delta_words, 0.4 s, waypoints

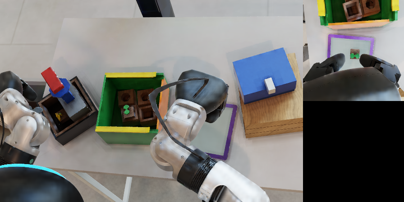R -101 779 351, -26 96 3, 17 1 98, 27, tips -20 70 129, -21 102 123, -51 43 53. L -418 748 378, 23 96 12, -52 2 85, 26, tips 20 64 126, 15 91 124, 47 33 51. Camera 854, -20 88 42, 97 23 0

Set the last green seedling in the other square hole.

R right 8 down 10 away 2 tipaway 1 cw 1 open 6t500501500i500500500 L right 0 tipaway 0 open 6t500500500i500500500
